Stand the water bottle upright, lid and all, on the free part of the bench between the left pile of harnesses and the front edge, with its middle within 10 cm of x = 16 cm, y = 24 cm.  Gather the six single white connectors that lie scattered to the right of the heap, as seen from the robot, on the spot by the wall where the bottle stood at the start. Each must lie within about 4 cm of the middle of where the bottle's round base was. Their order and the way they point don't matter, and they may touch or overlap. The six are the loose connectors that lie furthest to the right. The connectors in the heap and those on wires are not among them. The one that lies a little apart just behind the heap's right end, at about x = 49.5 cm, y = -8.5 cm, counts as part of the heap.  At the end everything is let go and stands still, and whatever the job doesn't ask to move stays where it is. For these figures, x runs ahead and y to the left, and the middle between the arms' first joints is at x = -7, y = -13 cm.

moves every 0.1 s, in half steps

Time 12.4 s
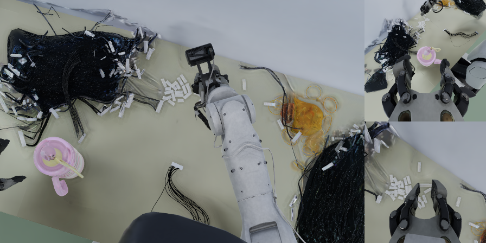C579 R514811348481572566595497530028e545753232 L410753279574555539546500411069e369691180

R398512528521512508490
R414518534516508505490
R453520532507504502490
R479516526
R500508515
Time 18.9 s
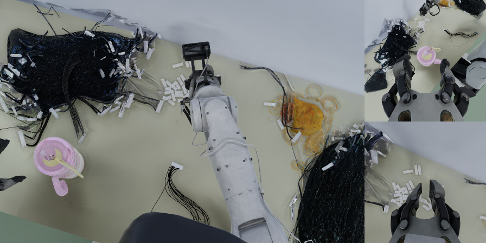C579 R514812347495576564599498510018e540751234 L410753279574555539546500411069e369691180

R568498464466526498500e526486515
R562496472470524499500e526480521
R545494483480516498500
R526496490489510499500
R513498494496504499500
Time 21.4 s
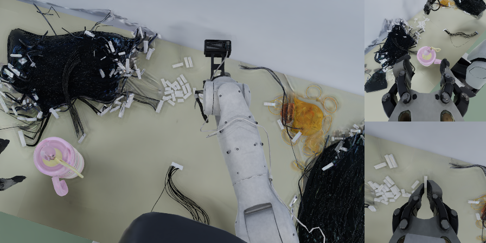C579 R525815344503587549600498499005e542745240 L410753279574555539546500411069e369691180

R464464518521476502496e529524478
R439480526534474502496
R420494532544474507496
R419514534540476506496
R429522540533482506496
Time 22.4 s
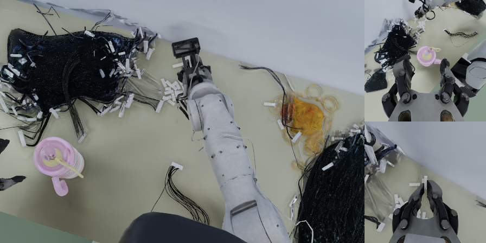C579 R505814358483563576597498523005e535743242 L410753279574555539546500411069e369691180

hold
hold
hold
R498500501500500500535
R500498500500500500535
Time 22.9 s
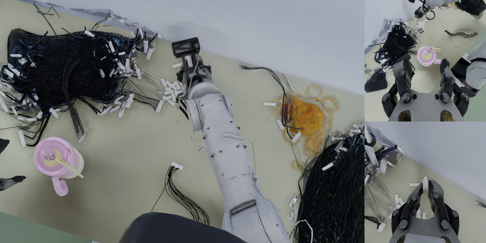C579 R504814358483563576597498523022e536743241 L410753279574555539546500411069e369691180

R503488491500500500526
R508482480500502500507
R538484463493508498500
R562484451486512496500
R592492445482518495500
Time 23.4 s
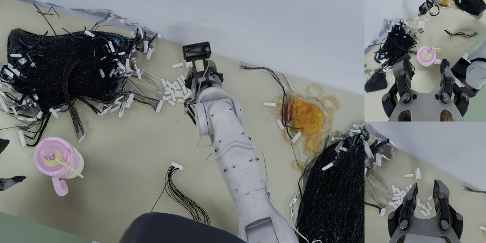C579 R514810350489569572599498516038e545752233 L410753279574555539546500411069e369691180

R606498443478522497500
R616504442476526497500
R615502445477526499500
R612502443475526500500
R616502442475526500500
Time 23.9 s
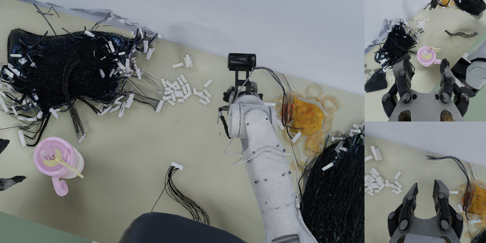C579 R542811335505583555600498495038e558756226 L410753279574555539546500411069e369691180

R606502449477524501500
R597502454480522502500
R566500469486514502500
R545498482492510501500
R518498492
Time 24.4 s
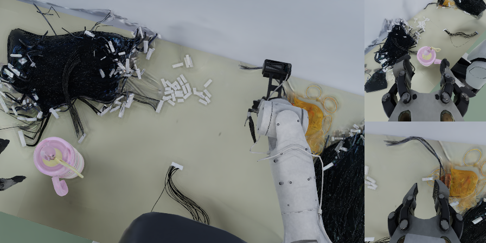C579 R560812326511590542598497481038e565755224 L410753279574555539546500411069e369691180

R508498498
hold
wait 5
R504516505
R506532511500498500500
R503534510
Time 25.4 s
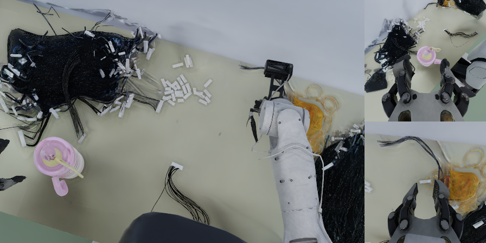C579 R561816327511590542598497481038e565755225 L410753279574555539546500411069e369691180

R502526508
R500516506
R499510503
R499506503501498502462
R499504503501498502462
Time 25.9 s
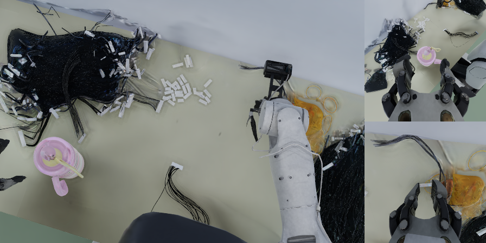C579 R561819328510590542598498482028e564755225 L410753279574555539546500411069e369691180

R499504498498500501473
R499504498498500501473
R499490498500494500473
R497478499500488500490
R474466510506482498490
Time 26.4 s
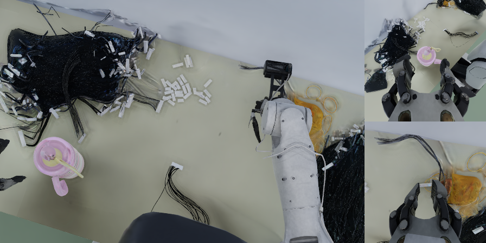C579 R561816328507590543599498487028e564755225 L410753279574555539546500411069e369691180

R450460520512478498490
R415472529518478498490
R393488534523480499490
R376498533523480499490
R377498535523482501490
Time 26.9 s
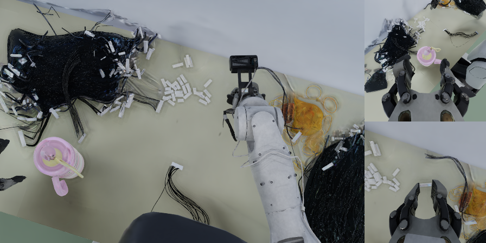C579 R541811336501582557600498503028e560756225 L410753279574555539546500411069e369691180

R375500536522482503490
R377500535521482502490
R379498535523480501490
R377498535524480503490
R397504539518484505490
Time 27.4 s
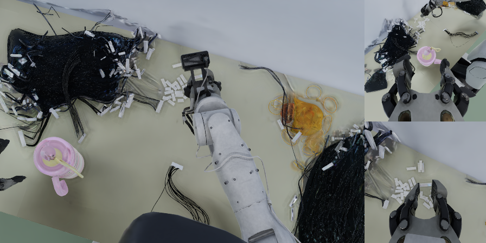C579 R508811347487566574598498519028e545755229 L410753279574555539546500411069e369691180

R413510543514488504490
R451514539508494499490
R474516529
R493508517
R498498507
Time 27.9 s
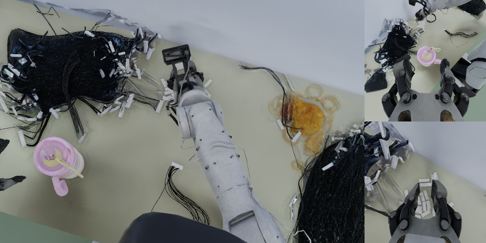C579 R499814353484563576597498523028e536748237 L410753279574555539546500411069e369691180

R501496502
R499496503
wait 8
R500500500500500500516
R500498500500500500516
R504490492500500500513
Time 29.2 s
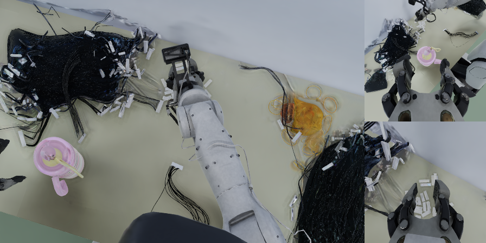C579 R499813354483562576597498523041e536749236 L410753279574555539546500411069e369691180

R507480483
R535482466496516499500
R558484450491530499500
R577494444489542499500
R589500444487552500500
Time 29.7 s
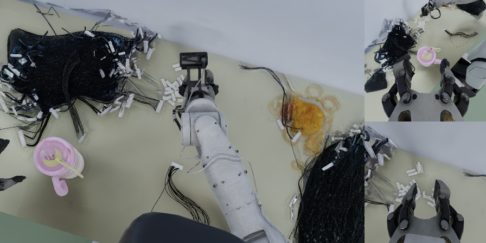C579 R513809344503568573600498498042e542757227 L410753279574555539546500411069e369691180

R593506443486554502500
R593504443486554502500
R596506444487554504500
R594504447487554506500
R597504444487554506500
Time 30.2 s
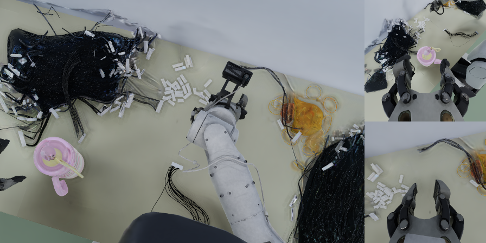C579 R537810329533577554587498450042e543760222 L410753279574555539546500411069e369691180

R596504446487554506500e485508486
R596504446490556507500e445508480
R591508442490558514500
R580512443490552516500
R575510451494546513500
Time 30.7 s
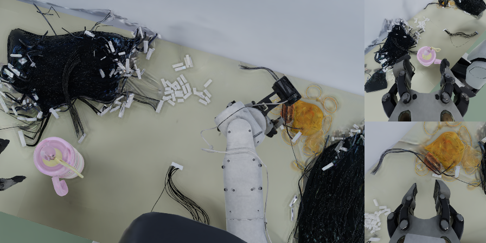C579 R561811315547583528555497416042e534761220 L410753279574555539546500411069e369691180

R550508465495532510500e454486506
R530506476496522508500e469488508
R511502488499510504500
R503500497
hold
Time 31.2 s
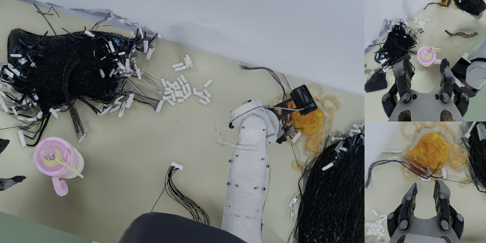C579 R566811311547586521544498410042e528759221 L410753279574555539546500411069e369691180

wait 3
R506518500497506503500
R514534504496510508500
R514532504497508505500
R509524503499504503500
R501518502
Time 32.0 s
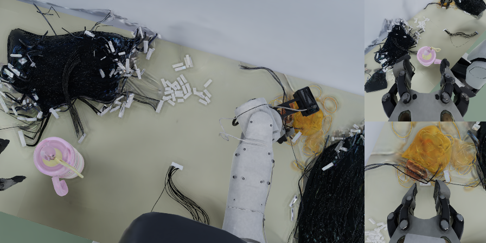C579 R568818312545588517539497408042e529757224 L410753279574555539546500411069e369691180

R503512501
R503506501500502500460e490494507
R502506499498502501460e489492506
R497506497499500503471
R497504497499500503476
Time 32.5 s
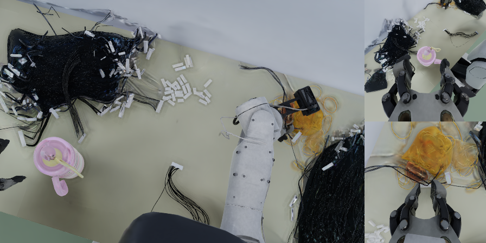C579 R569819312545588517539498408025e528756225 L410753279574555539546500411069e369691180

R489502493498494501476
R482498489498486501476
R474476490500470500490
R473454494502460499490
R454458519506456492490
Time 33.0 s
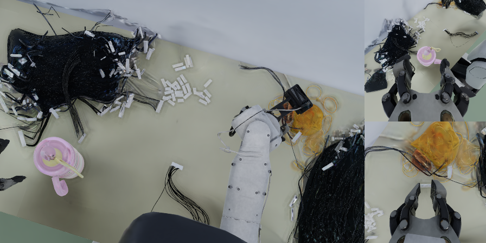C579 R563814312540588526559497419025e526759219 L410753279574555539546500411069e369691180

R431476539509454489490
R401490559513446488490
R392494568517442486490e525510494
R383498569515440489490e538510500
R392498570517440486490
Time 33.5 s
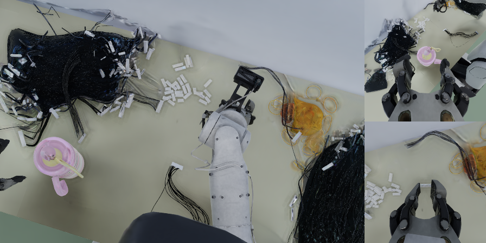C579 R538812328528579554590498457025e529761217 L410753279574555539546500411069e369691180

R390492575520440491490
R387496572519440494490
R388494571520442496490e527484540
R388494571520442498490e530474554
R409500571520450496490
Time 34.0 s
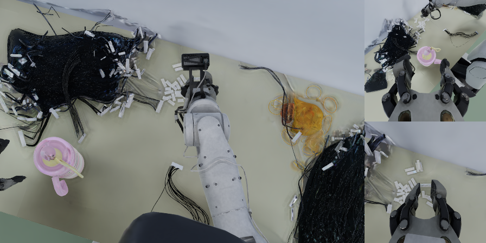C579 R511811345498568574600500504025e532758224 L410753279574555539546500411069e369691180

R419508570515458500490
R450512554508476499490
R481510540503492497490
R496506520
R499498509
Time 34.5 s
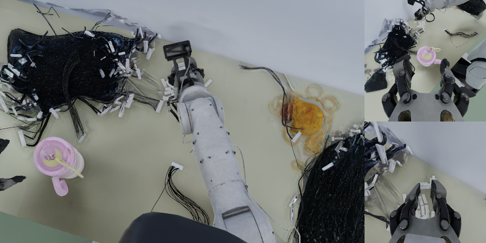C579 R499814356484563576597498522025e530745239 L410753279574555539546500411069e369691180

R501496504
R499496503
R499496503
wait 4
R500498500500500500516
R500498500500500500516
R505488490500500500514
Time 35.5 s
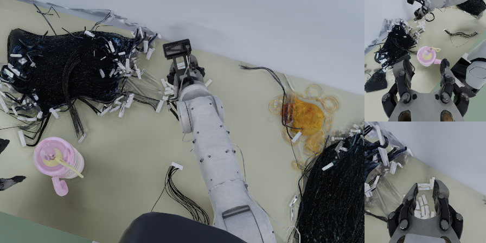C579 R499813357484562577597498522037e530744239 L410753279574555539546500411069e369691180

R510480480
R537468457
R562460438
R589462425e580570409
R596464421e585554412
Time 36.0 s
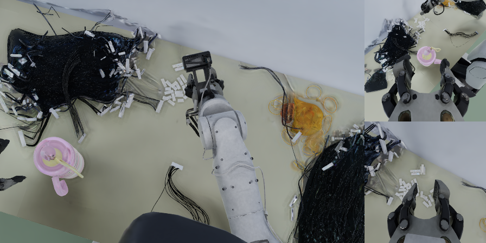C579 R514804344483563576597499522040e542760221 L410753279574555539546500411069e369691180

R598468425
R589470430
R566478450
R542488468
R516494484
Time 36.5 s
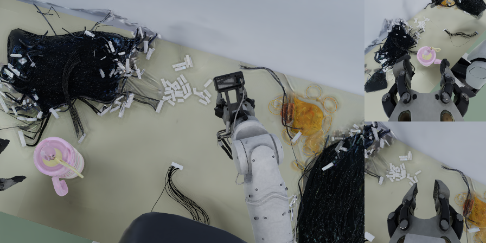C579 R530799331484562577597498523040e554766207 L410753279574555539546500411069e369691180

R506498494
hold
hold
hold
hold
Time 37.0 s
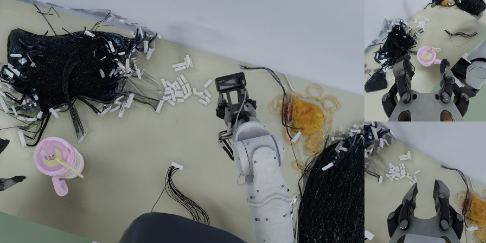C579 R530798331484562576597498522040e554766207 L410753279574555539546500411069e369691180

hold
hold
hold
hold
hold
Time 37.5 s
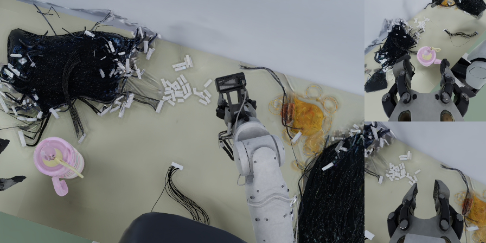C579 R530798331484562576597498522040e554766207 L410753279574555539546500411069e369691180

hold
hold
hold
hold
hold
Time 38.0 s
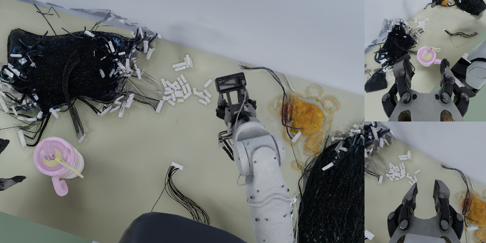C579 R530798331484562576597498522040e554766207 L410753279574555539546500411069e369691180

done
